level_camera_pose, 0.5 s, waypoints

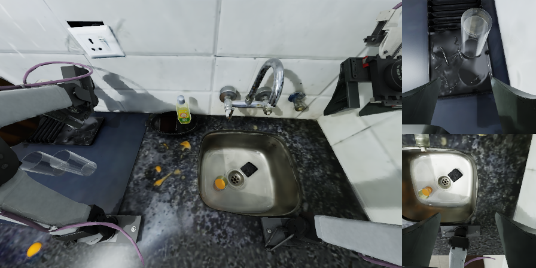R 360 247 216, 1 90 43, 100 0 -2, 87. L -516 431 341, -86 48 15, 14 -5 99, 81. Camera 543, 0 86 51, 100 0 0
R590562304501590543600500498087 L371608335414548515514495599081

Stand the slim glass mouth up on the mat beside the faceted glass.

L369610338406533512514502599080
